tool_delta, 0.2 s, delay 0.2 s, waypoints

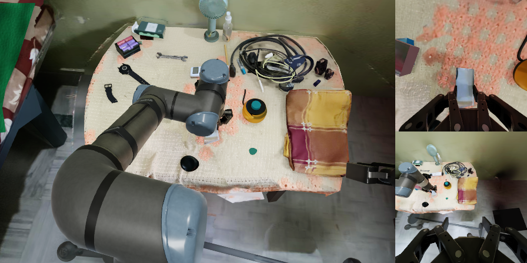R 334 544 196, 3 89 46, 100 0 -7, 88. L 44 934 488, 0 100 0, 99 0 12, 43. Camera 948, 0 89 45, 100 0 0

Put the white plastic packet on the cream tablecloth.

L499500501500500501536
